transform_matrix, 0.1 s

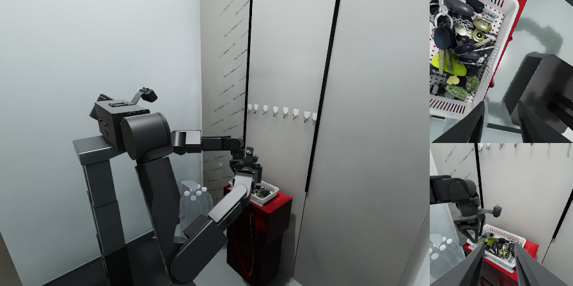R 538 -232 471, 82 57 -10, 57 -82 0, 35. L 635 -63 321, -8 -25 -96, -87 -46 19, 40. Base. Camera -92 -801 878, 57 75 -34, 79 -61 0
right matrix: 0.083 0.569 0.818 0.538 0.055 -0.822 0.567 -0.232 0.995 -0.002 -0.099 0.471; gripper: 0.035
left matrix: 0.492 -0.867 -0.081 0.635 -0.852 -0.461 -0.250 -0.063 0.179 0.191 -0.965 0.321; gripper: 0.040
base: 0.000 0.000 0.000

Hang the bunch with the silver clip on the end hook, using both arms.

left matrix: 0.492 -0.867 -0.080 0.635 -0.852 -0.460 -0.249 -0.063 0.179 0.190 -0.965 0.321
base: 0.010 -0.001 0.000
